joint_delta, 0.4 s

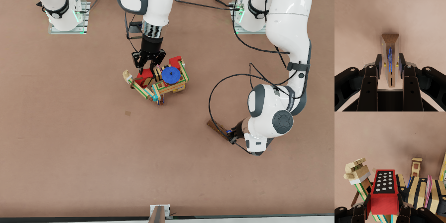R joints 72 17 -18 -108 -25 124 -134, 426 -53 221, 36 -22 -91, -33 88 -34, 45. L joints -23 44 13 -84 -22 120 -49, 659 325 73, -14 -14 -98, 73 -68 0, 30. Camera 885 16 1050, -32 2 -95, 1 100 2

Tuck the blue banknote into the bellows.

R500500500500500500500459 L500496499491500507501499
